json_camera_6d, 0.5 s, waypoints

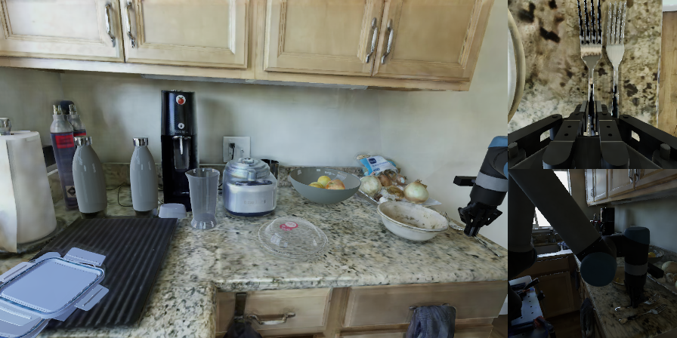R 698 196 798, -5 93 36, 100 3 8, 9. Camera 431, 5 -96 -29
{"arm": {"position": [0.698, 0.196, 0.798], "rotation": [-0.065, -0.360, 0.931, 0.997, 0.026, 0.079], "gripper": 0.009}}

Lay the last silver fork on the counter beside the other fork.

{"arm": {"position": [0.699, 0.213, 0.802], "rotation": [-0.072, -0.367, 0.927, 0.996, 0.022, 0.086], "gripper": 0.000}}
